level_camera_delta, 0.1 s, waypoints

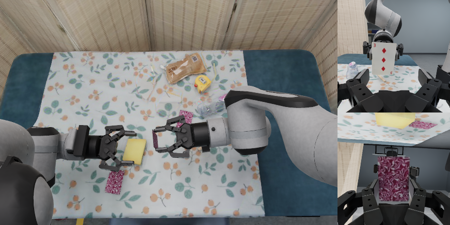R -38 690 194, -99 12 -9, 10 5 -99, 53. L -123 703 170, 100 3 -3, -3 -3 -100, 85. Camera 863, -1 92 38, 100 1 0

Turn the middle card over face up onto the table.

R504482483496511512488 L524503506502499499500
